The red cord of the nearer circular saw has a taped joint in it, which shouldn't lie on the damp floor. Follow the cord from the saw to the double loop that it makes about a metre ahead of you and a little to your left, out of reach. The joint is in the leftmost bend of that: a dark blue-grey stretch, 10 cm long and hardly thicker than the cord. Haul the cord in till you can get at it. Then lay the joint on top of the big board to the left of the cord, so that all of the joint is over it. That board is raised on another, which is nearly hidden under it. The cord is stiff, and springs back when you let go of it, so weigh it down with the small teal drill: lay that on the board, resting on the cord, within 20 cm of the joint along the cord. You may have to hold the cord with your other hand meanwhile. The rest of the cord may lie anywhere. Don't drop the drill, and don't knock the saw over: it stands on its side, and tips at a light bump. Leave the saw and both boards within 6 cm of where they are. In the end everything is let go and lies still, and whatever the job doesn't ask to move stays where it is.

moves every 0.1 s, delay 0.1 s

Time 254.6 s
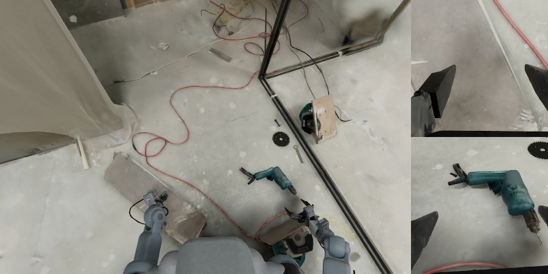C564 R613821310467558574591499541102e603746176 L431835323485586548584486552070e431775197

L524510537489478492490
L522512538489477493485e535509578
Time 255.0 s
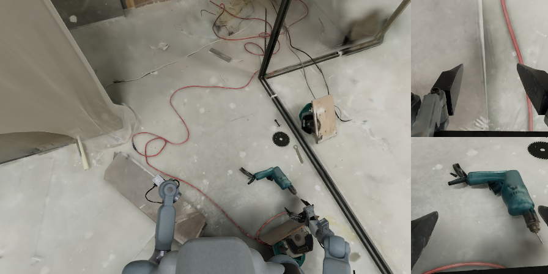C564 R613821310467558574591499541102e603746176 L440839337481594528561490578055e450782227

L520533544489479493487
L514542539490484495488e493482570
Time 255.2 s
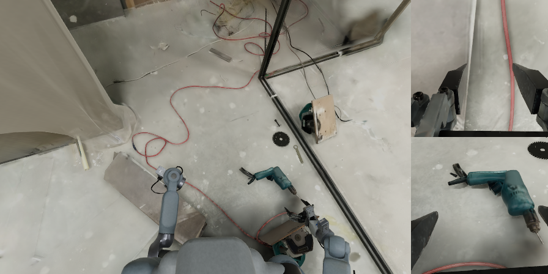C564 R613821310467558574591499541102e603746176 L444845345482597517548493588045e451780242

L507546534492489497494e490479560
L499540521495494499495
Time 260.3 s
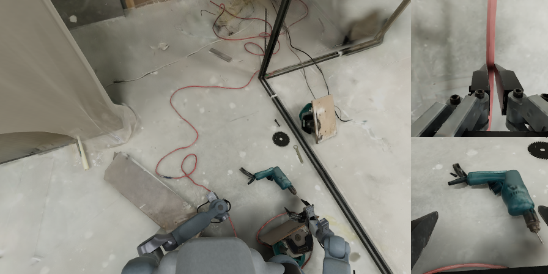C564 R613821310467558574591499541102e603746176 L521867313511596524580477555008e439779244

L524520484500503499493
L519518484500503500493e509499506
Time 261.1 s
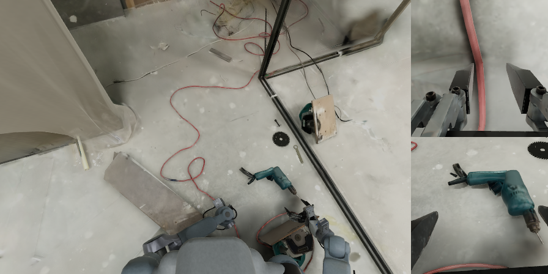C564 R613821310467558574591499541102e603746176 L530874307513596525582476551035e444779245

hold
hold
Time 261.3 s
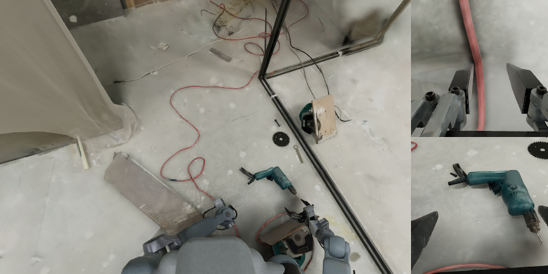C564 R613821310467558574591499541102e603746176 L530874307513596525582476551036e444779245

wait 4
R503502511495500498500 L498491503
R505503522490499497500 L495481505
R507500539486498495500 L490465513
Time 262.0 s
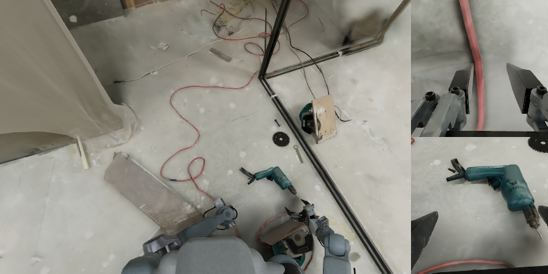C564 R614823311468563571591501540102e606745179 L530872307512596525583476551036e443779246

R509503546483498494500 L485454518500499500500e480493516
R510503550482498493500 L475451525500495500500e476491519
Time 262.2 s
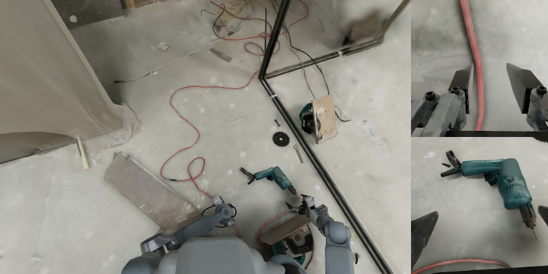C564 R616824319470572562591503541102e613745189 L527865309512596524583477552036e440779247

R510505548482498493500 L466454528500492501500
R510505548482498493500 L453467528498489502500
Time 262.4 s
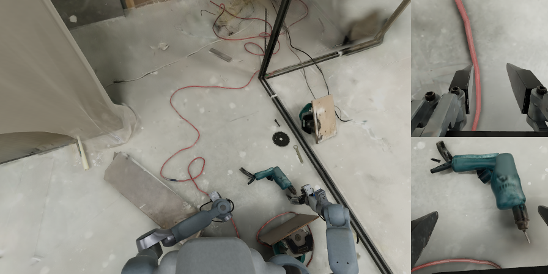C564 R618825328472581551591504542102e622744203 L522856313510597523580478555036e436777251

R512505549481499493500e540447599 L448477528498487502500
R511510548482499494500e534428607 L441488528498485503500
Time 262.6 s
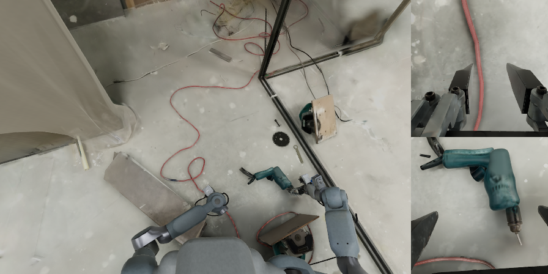C564 R619826338474588541590507542102e628740219 L512850319507597522576481562036e431776253

R520521541479499491500e515428616 L441494526497484503500e474488512
R524532535480501491500e497450607 L440496526496484503500e474486514
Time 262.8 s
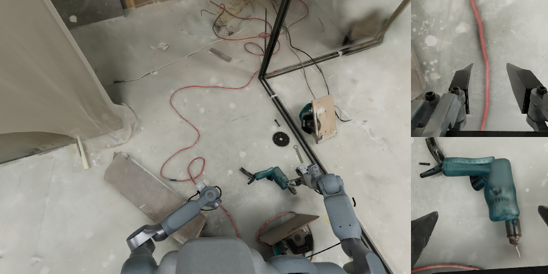C564 R616827345473590534589510544102e633733233 L501848324502598521569483570036e427774254

R532535537482502489500e484468600 L437496528497484504500
R538534534487503488500e480480583 L438496526497483504500
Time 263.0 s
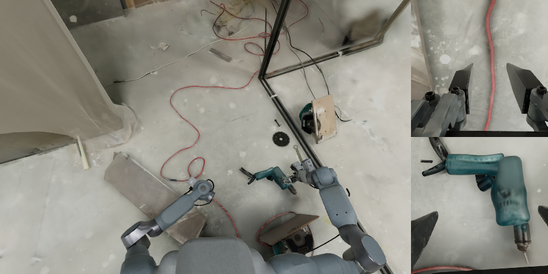C564 R614833348473593525589514544102e633729245 L490848329498598518561487578036e422771257

R533530530491502490500e478491565 L438497524496483504500
R524515520496501493500e486494537 L437497525496484504500e482485515
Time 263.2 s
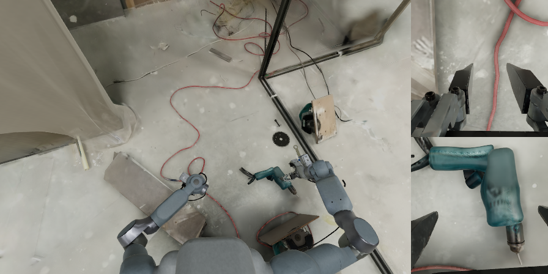C564 R618840353478596518590513542102e631727257 L478847334493599515552491585036e419770259

R512503507499501497500 L437497526497484504500e481483517
R505500500 L436500528497484504500
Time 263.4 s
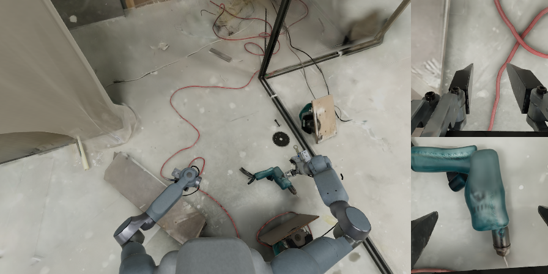C564 R622842356481597516590510542102e628726265 L466847339490599511543494590036e416767262

L439504527497485503500
L446514527497489503500
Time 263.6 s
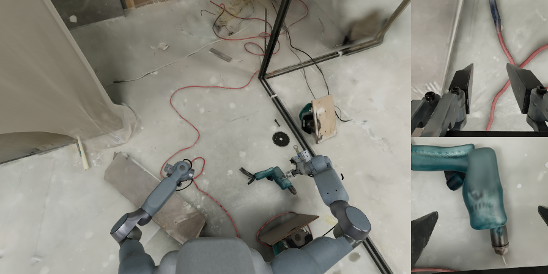C564 R622842356482597516590510541102e628726265 L455847345486599508533497594036e414764265

L454521527498492502500
Re501491504 L470521520499496501500e502490517
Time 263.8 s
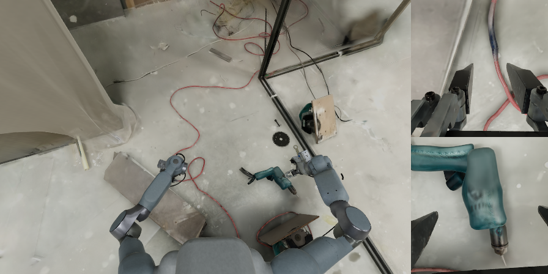C564 R623842356482597516591510541102e628725265 L445850351484599506527499596036e414763268

Re502490505 L478517514e500490515
R503500499 L487509507
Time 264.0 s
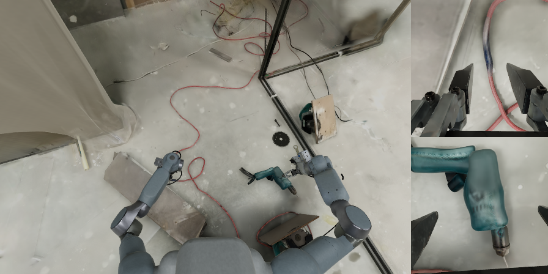C564 R622842356482597516591510541102e628724265 L441854355484599505525499597036e415761271

L493503502
hold
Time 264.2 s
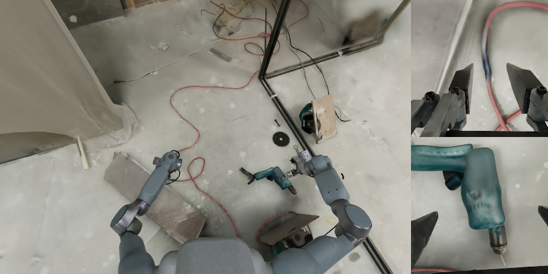C564 R623842356482597516590510541102e629724266 L438855356483598505525499597036e415760272

hold
hold
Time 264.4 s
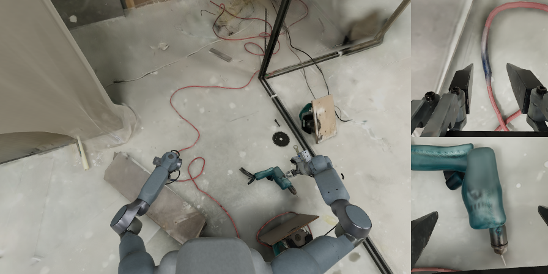C564 R623842356482597516591510541102e629724266 L438855356483598505525499597036e415760272

hold
hold
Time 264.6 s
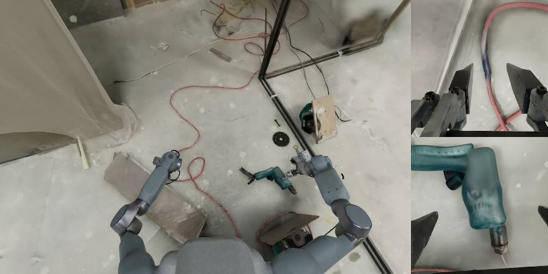C564 R623842356482597516591510541102e629723266 L438855356483598505525499597036e415760272

hold
hold
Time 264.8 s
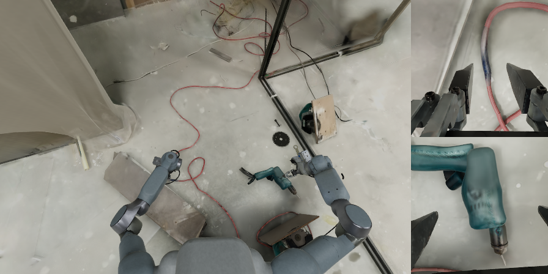C564 R623842356482597516591510541102e629723266 L438855356483598505525499597036e415760272

R498509501501500501500
R496518502501499502500
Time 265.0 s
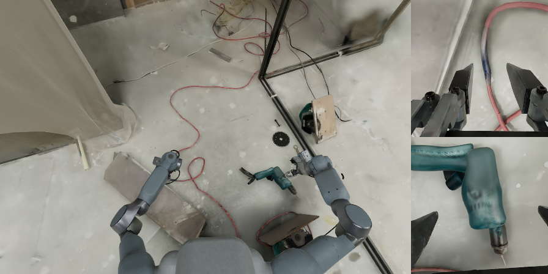C564 R623842356482597517591510541102e628724266 L438855356483598505525499597036e415760272

R493530501500499503500 L499510500
R491535501500499503500 L498520500
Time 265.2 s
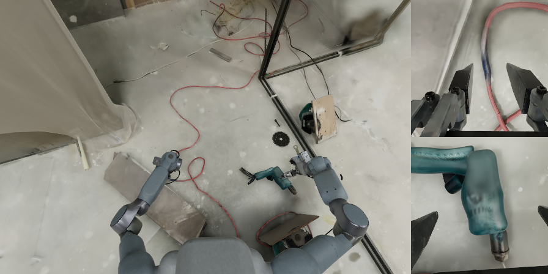C564 R621846357480596518590511542102e627726268 L438856356483598505525499597036e415760272

R493536500500500503500 L496530497
R495534500 L494536496e511502505
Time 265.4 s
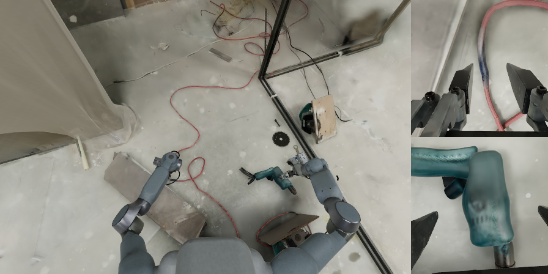C564 R619853358477596518589513543102e623730271 L438860357484599506525498597036e417761273

R497530501500500501500 L493532495498499501496e510501506
R496527501 L492524496
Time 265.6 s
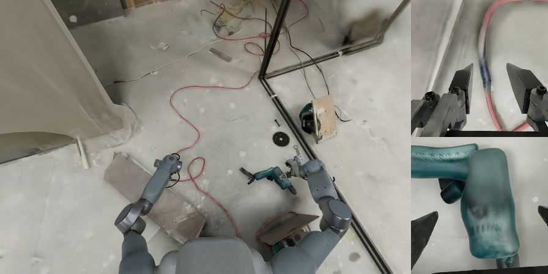C564 R618859359476595519589514543102e619734274 L438867356484599505525499597035e419761273

R497526501 L495517500500499500495
R496526501 L496516499
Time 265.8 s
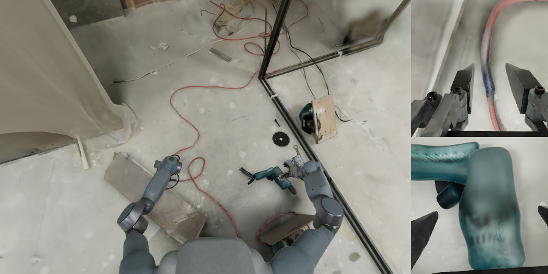C564 R617864360475595519589514544102e614738277 L437871357483598505525499597033e421761274

R496524501 L496516498
R498521501 L496516498
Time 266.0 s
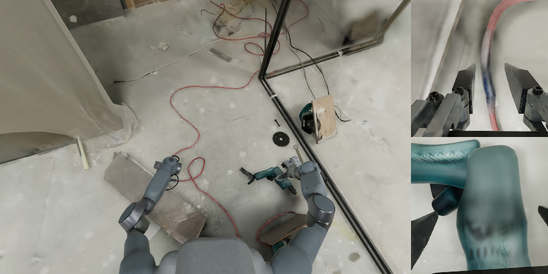C564 R615869360475595519589515544102e608742280 L436874357484599505524499597031e423762275

R502512499499501499460 L496509499499500501469
R505504499499501499460e485505507 L497503499499500501469
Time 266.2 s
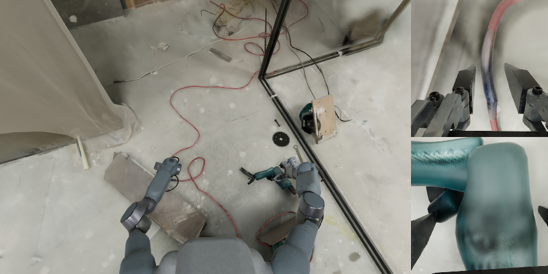C564 R614873361475595518588515544098e601745283 L436877356484599505524499597026e424762275

R505500499499501499460e493501504 L499500501500500500480
R499501498499500500460 L499500500500500500493
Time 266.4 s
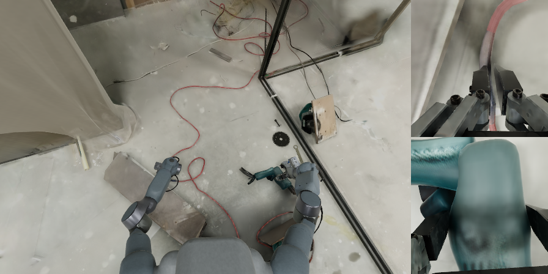C564 R616873361476595519589514543075e599745284 L436877356483599504524500597008e425762276

R498501498500500501460 L499500499500500500493
R498501498500500501460 L499500499500500500493
